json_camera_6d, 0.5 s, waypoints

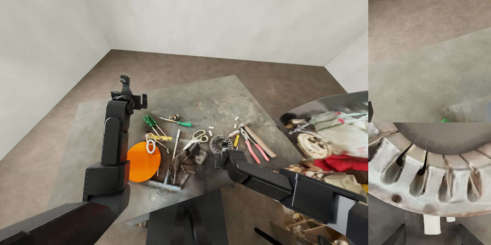R 196 225 555, -1 51 86, 99 9 -4, 44. L -251 -133 522, -10 -49 86, 99 7 15, 99. Base. Camera 604, 0 -50 -87
{"right": {"position": [0.196, 0.225, 0.555], "rotation": [0.104, -0.854, 0.511, 0.995, 0.094, -0.044], "gripper": 0.044}, "left": {"position": [-0.251, -0.133, 0.522], "rotation": [0.134, -0.867, -0.480, 0.986, 0.067, 0.153], "gripper": 0.099}, "base": [0.000, 0.000, 0.000]}

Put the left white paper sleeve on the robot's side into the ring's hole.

{"right": {"position": [0.196, 0.223, 0.556], "rotation": [0.103, -0.857, 0.504, 0.995, 0.095, -0.042], "gripper": 0.000}, "left": {"position": [-0.251, -0.133, 0.522], "rotation": [0.133, -0.868, -0.478, 0.986, 0.067, 0.154], "gripper": 0.099}, "base": [0.000, 0.000, 0.000]}
